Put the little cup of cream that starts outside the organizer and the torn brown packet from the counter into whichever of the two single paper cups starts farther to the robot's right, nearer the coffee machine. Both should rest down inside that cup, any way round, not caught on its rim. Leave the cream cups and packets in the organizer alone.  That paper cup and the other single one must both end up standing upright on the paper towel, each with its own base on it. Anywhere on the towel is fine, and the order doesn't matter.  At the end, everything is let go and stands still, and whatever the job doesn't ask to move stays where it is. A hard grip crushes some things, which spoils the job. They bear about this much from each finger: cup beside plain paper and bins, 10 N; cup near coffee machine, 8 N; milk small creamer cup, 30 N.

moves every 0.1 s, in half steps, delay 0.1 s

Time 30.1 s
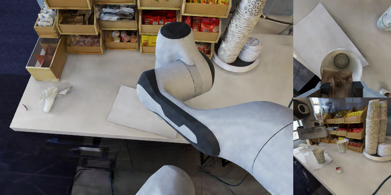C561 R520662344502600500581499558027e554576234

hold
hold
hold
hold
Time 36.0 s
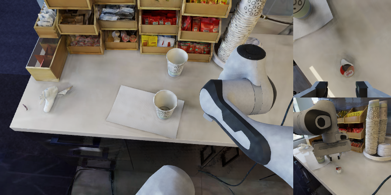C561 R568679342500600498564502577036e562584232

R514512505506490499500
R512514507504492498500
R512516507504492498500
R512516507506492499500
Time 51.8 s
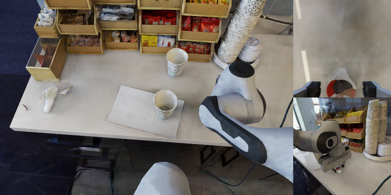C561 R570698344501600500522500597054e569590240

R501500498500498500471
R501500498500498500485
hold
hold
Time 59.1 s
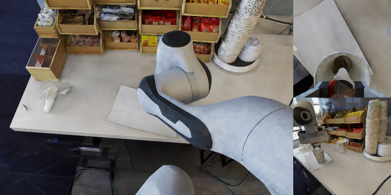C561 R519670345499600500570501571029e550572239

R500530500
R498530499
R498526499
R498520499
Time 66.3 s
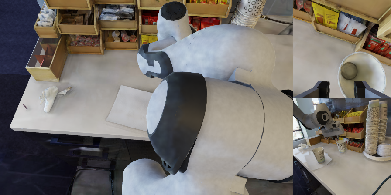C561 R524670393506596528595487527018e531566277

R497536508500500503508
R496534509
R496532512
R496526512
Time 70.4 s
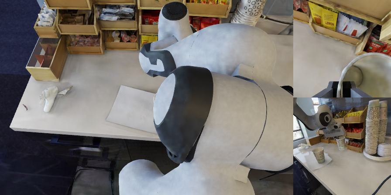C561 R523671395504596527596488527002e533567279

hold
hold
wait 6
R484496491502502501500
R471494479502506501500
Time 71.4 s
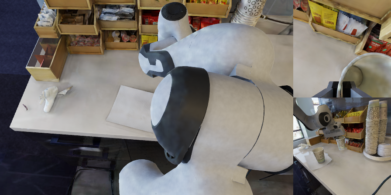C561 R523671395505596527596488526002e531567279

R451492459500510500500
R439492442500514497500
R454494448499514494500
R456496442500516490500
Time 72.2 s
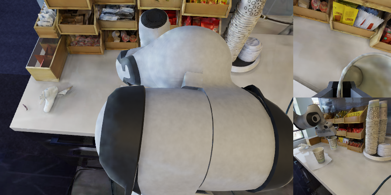C561 R508669382505596527598490518002e517561270

R444500441501518496500
R435494439501518498500
R431490436502518501500
R431488436503520502500
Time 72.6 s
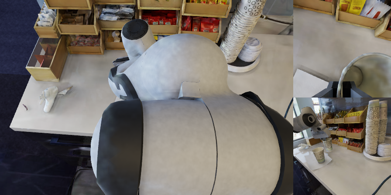C561 R498671374510596525599487511002e518560266

R435486437503520502500
R435490437503520502500
R436492435504518501500
R451492449504516501500
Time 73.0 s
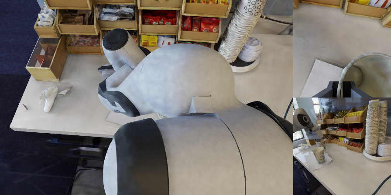C561 R487672364511596524599488503002e521560262

R456496455504514498500
R463500463504514498500
R468500466504514498500
R480498480504510498500
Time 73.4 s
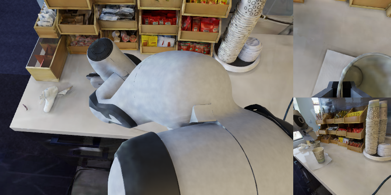C561 R480673357511597523599489498002e522560261

R487502488504508498500
R494506495507508498500
R492508497507508498500
R491510498507506498500
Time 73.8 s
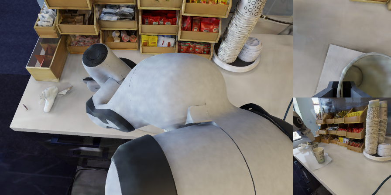C561 R479675354512597522599489495002e521560261

R490508503507504498500
R492510507507504498500
R492512511507502498500
R493514512507502498500
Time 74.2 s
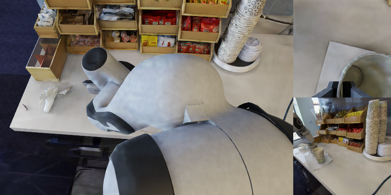C561 R478677353512597522599489494002e520560261

R495514514507502498500
R495510514505502496500
R496504512505502496500
R495500514507502498500
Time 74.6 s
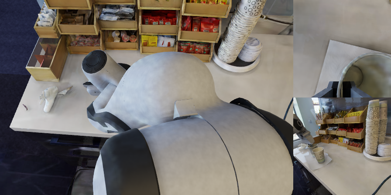C561 R478679353512597522599489494002e518559262

R498498513507504498500
R498498513507502498500
R498498513507502498500
R498498513
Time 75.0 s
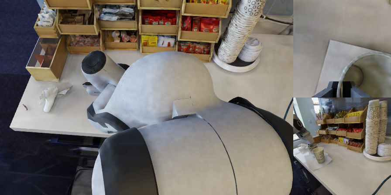C561 R478679353513597523599489493002e518559263

R499498512
R499498512
R500498507
R499498504
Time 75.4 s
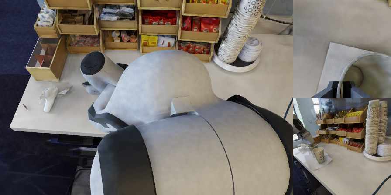C561 R477679354513596525599488493002e518559263

hold
hold
hold
hold
R501500498500500500538
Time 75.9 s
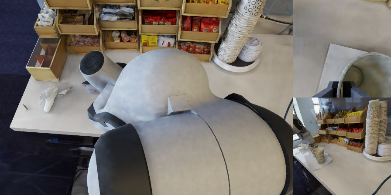C561 R477679355514596525599488493002e517559263

R501500498500500500538
R501500498500500500525
hold
hold
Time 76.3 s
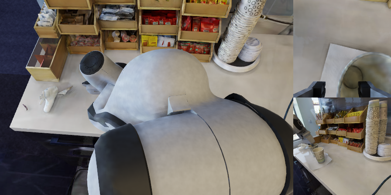C561 R477679355514596525599488493042e517559263

hold
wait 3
R498478493
R494456488
R497426478495500504500
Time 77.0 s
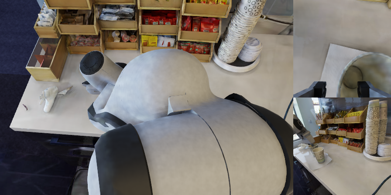C561 R477678355514596525599487493040e520560262

R500400470491500506500
R529386461484502511500
R554380451477500518500
R581390445472498521500
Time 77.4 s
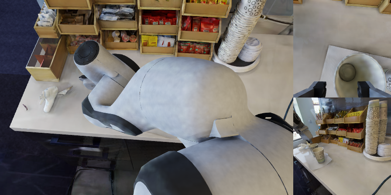C561 R480666352515597521599486490040e532563254

R593402442470496523500
R584424448473494523500
R565444453477494520500
R546460462481492518500
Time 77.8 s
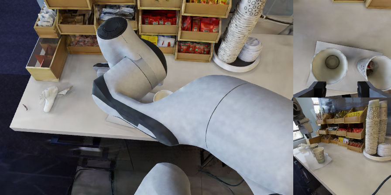C561 R495654347509599510599492489040e548570243

R531472468484492515500
R522478474486492512500
R517482478487492510500
R514484481487494510500
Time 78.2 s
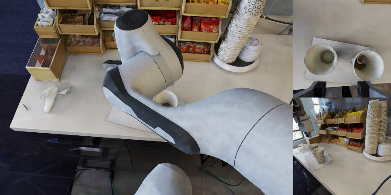C561 R500651345506600506599495489040e553575238

R514484481487494510500
R515484484487494510500
R515484484487492510500
R513486482490492510500
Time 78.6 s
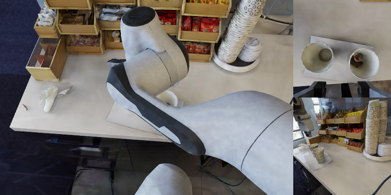C561 R502649344505600504599496489040e554576237

R508488483490492510500
R502490484491492508500
R498492486491492508500
R495492486491494508500
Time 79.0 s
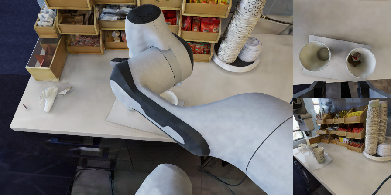C561 R504649344504600503599496489040e555577236

R495494486493494510500
R497494488493494510500
R497494490495494506500
R499494494496496505500
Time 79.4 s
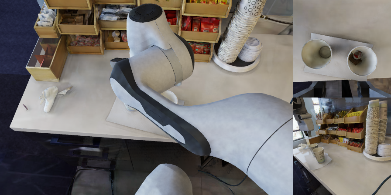C561 R503648342501600500600499491040e556577236

R500496497
hold
hold
hold
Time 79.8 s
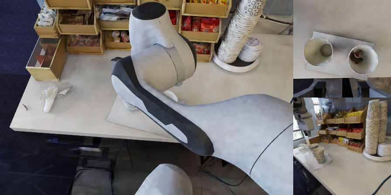C561 R503648342500600500600500492040e556577235

hold
hold
hold
hold
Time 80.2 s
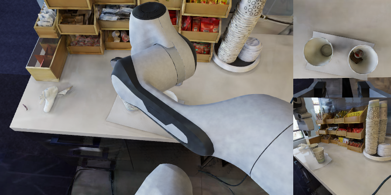C561 R503648342500600500600500492040e556577235

hold
hold
hold
hold
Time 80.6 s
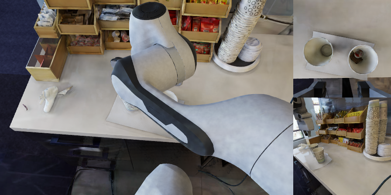C561 R503648342500600500600500492040e556577235

hold
hold
hold
hold
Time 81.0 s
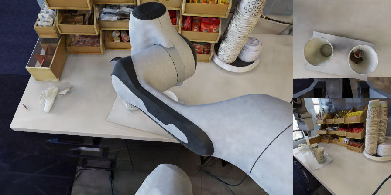C561 R503648342500600500600500492040e556577235

done
